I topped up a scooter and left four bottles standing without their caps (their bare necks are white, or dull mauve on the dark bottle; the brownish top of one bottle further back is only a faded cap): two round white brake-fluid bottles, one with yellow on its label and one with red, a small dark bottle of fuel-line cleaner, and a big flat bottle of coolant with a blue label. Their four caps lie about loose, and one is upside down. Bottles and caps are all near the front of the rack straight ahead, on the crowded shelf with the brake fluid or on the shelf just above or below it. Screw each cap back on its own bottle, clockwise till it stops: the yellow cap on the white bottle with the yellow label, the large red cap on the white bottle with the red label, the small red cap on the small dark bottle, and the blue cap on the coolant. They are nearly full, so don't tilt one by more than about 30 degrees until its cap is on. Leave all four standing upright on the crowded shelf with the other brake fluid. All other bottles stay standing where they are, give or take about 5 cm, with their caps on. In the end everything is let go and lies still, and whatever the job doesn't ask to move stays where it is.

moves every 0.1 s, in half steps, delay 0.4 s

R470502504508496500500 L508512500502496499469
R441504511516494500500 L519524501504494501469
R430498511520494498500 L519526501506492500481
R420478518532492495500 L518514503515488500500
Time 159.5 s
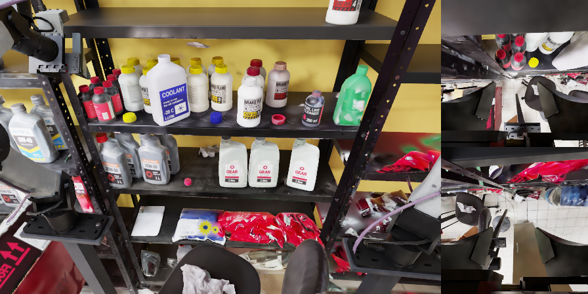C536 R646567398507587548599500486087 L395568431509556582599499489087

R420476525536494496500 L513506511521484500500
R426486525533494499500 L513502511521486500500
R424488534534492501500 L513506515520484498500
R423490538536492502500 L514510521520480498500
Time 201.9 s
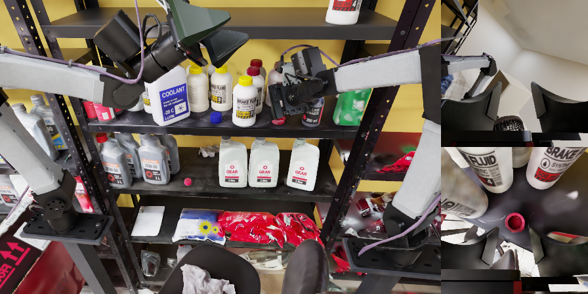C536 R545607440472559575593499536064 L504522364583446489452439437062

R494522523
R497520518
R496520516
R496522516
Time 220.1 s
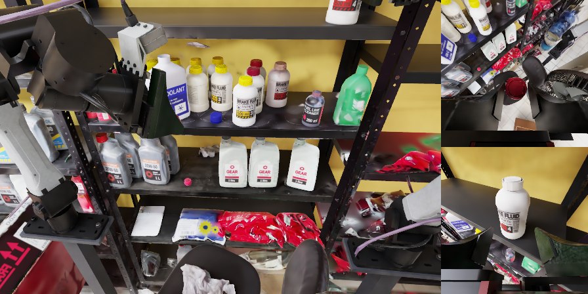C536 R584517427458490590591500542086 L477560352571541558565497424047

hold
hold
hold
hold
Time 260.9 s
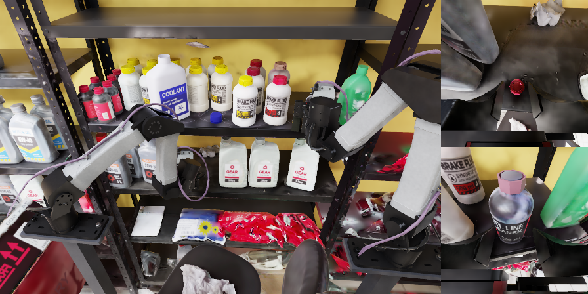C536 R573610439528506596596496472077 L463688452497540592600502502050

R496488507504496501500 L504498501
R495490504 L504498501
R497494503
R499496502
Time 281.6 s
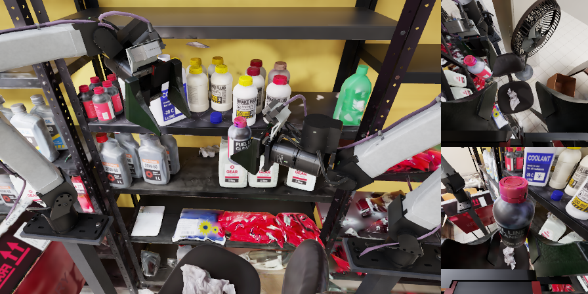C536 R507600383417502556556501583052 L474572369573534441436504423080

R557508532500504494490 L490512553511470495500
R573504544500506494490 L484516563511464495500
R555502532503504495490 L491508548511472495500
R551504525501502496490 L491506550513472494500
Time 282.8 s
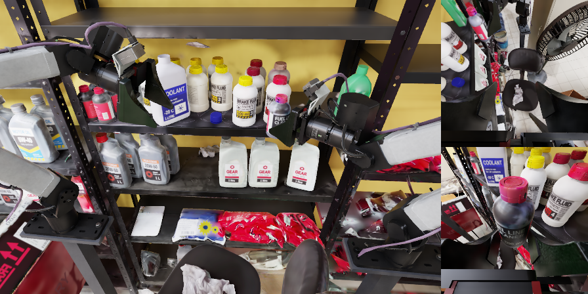C536 R535596405429502571571502571052 L465576387592529474471505404080

R556494522503502495490 L483506559513466494500
R576490533503506495490 L477508567510460493500
R554488522505504496490 L483504557513468494500
R549482526505500496490 L483500559513468494500
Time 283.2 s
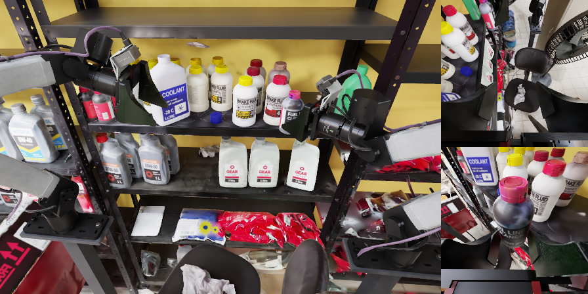C536 R545596411433503574574502567052 L462578394595527487485505401080

R552480531508500498490 L480502562513466494500
R571480544507506496490 L471506568512460492500
R551486533507504496490 L478500556513468494500
R517492532509496495490 L473500566514462492500
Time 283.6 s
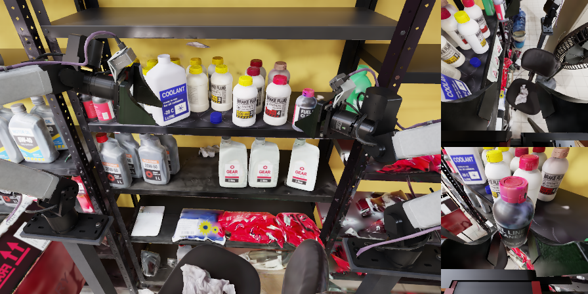C536 R556597415438505578578503562052 L458581400597525500499505400080

R496500537510494497490 L465502581514454490500
R493508550512496497490 L455510592511446487500
R495506555513496496490 L454506594513444486500
R497492563518498497490 L458498593515446485500
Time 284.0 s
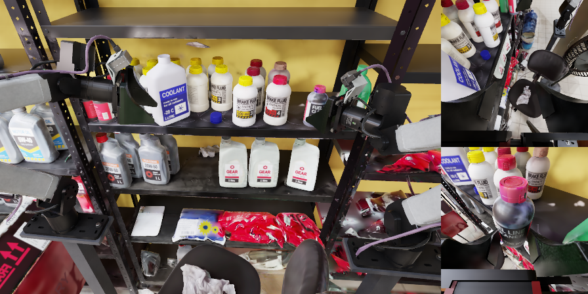C536 R565597420442505581581504558052 L455583405596524512511503401080

R495480570520498498490 L458490593517448485500
R493480573520498498490 L460486594518448484500
R494484568520498496490 L464488593517452485500
R495484549518498497490 L474488576515460487500
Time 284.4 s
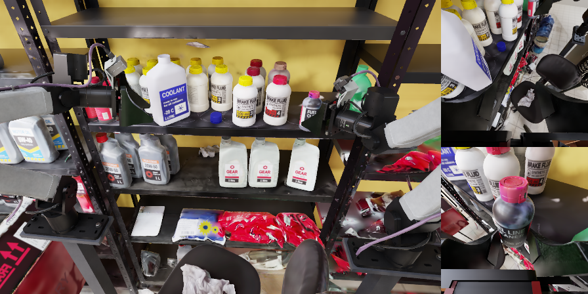C536 R564604427441510580580507559052 L449589415592520532533500406080

R496488528516498498490 L476484569516464489500
R496490516516498498490 L476482563516468491500
R497494511513498496490 L477484558514470492500
R498498509512498497490 L478488554512470492500
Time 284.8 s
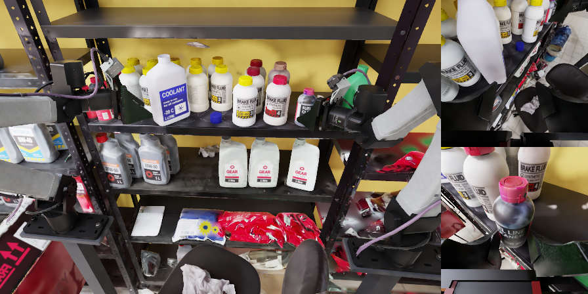C536 R564606437440508580580506559052 L444591425586515549550497413080

R500498506510498497490 L480486545513474494500
R500502506510498497490 L483484536513478496500
R499508504510498497490 L485484529513482496500
R499514504508498498490 L486484525512484499500
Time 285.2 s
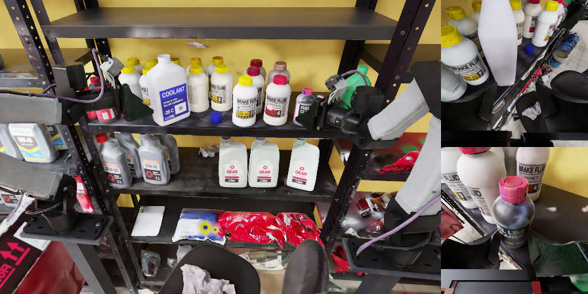C536 R563606439440506580580504560052 L443592431581512557558496418080

R500516500507498496490 L488488522512484499500
R499512498507498496490 L488488522512486499500
R501510496 L487488520510486499500
R501510496 L490488517510488499500
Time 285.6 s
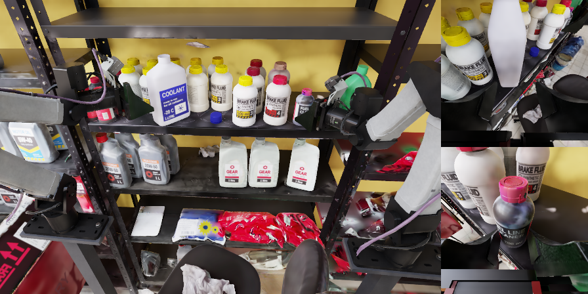C536 R563607440440504580580503560052 L442591434579510560561496421080

R501510496 L492490515508490498500
R501510496 L496492509506494498500
R501512496 L499494504
R499510496
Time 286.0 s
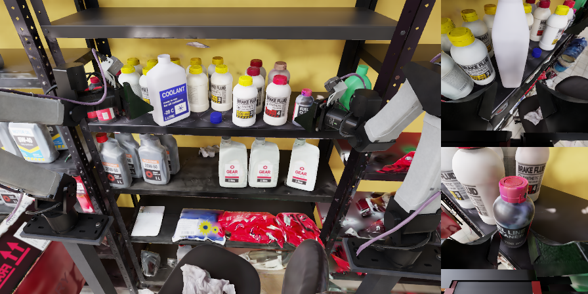C536 R563608440440503580580503560052 L441591435577509563563497423080

R499510496
R499510496
R501510496
R499510498
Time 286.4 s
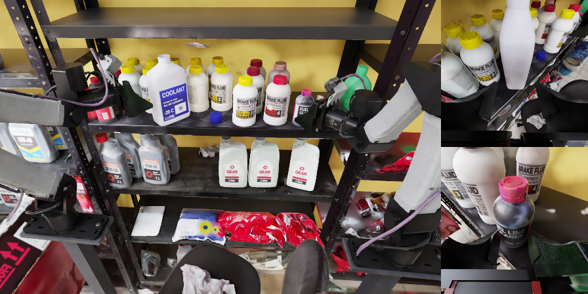C536 R563608440440502580580501560052 L440590437575507566566499425080

R499508498
R499508498
R499508498
R499508498
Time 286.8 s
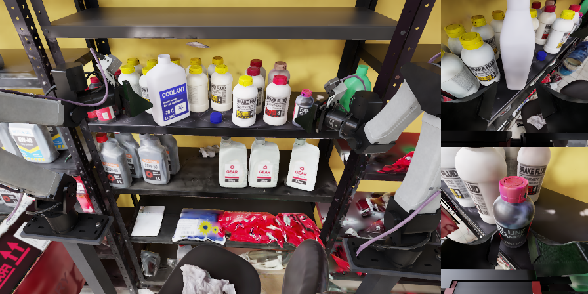C536 R563608440440501580580499560052 L440590437574506566567499425080

R499508498
R499508498
R499504498
R499498498
R499498498496500501524
R499498498496500501524
R499498498496500501521
R500490500
R501486502
R501484502
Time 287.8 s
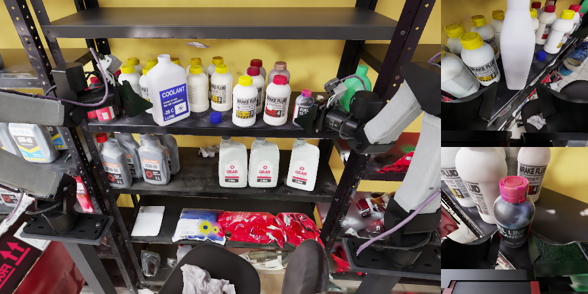C536 R563608440440502580580499560063 L440590437574506566567499425080

R501482502
R509480487502500501500
R515476473501498502500
R526476453
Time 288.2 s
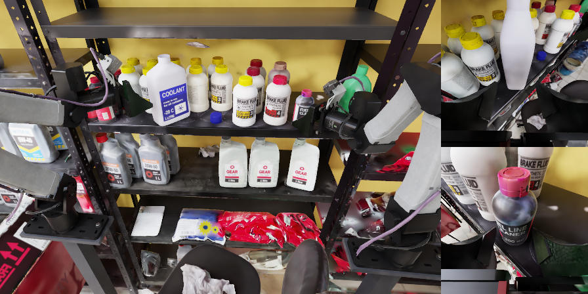C536 R563610439439504579580501561074 L440590437574506566567499425080

R538484444498496501500
R548492443
R548492443
R513498449492504500487
